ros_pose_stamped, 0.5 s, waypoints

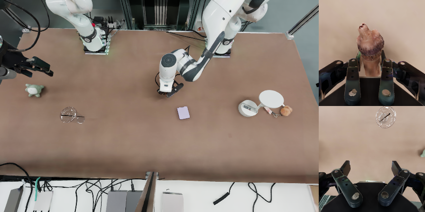R 541 -474 437, -6 4 -100, 5 -100 -4, 85. L 440 64 70, 0 1 -100, 64 -77 -1, 31. Camera 838 24 933, -32 0 -95, -2 100 1
right_pose: {position: {x: 0.5408, y: -0.4742, z: 0.4368}, orientation: {x: -0.999, y: -0.023, z: 0.030, w: 0.020}}
right_gripper: {position: 0.0846}
left_pose: {position: {x: 0.4396, y: 0.0643, z: 0.0695}, orientation: {x: -0.941, y: -0.339, z: 0.000, w: 0.004}}
left_gripper: {position: 0.0305}

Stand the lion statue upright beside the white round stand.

left_pose: {position: {x: 0.4331, y: 0.0671, z: 0.0751}, orientation: {x: -0.942, y: -0.335, z: -0.001, w: 0.000}}
left_gripper: {position: 0.0000}
